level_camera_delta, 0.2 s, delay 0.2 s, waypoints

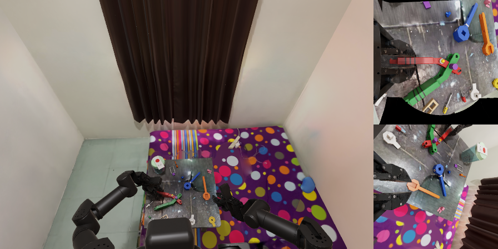R 213 1182 429, -32 77 56, 86 0 50, 23. L -149 1297 482, 50 86 -10, -18 -1 -98, 25. Camera 1335, 2 76 65, 100 -2 0

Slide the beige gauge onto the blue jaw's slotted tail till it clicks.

R501500501500500500501 L527464519505482478499
